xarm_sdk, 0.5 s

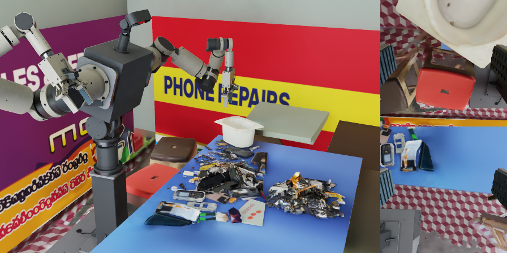R 176 -513 424, 57 4 -82, 3 -100 -3, 76. L 376 453 175, -1 2 -100, -1 -100 -2, 76. Camera 932 -1612 833, -32 88 -34, 94 35 0
right.set_servo_cartesian([175.8, -512.7, 423.9, -178.1, -34.8, 0.4])
right.set_gripper_position(850)
left.set_servo_cartesian([376.2, 452.9, 175.4, -179.0, 0.4, -0.7])
left.set_gripper_position(850)

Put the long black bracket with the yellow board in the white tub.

left.set_servo_cartesian([410.6, 389.9, 163.6, -177.8, -6.7, -2.5])
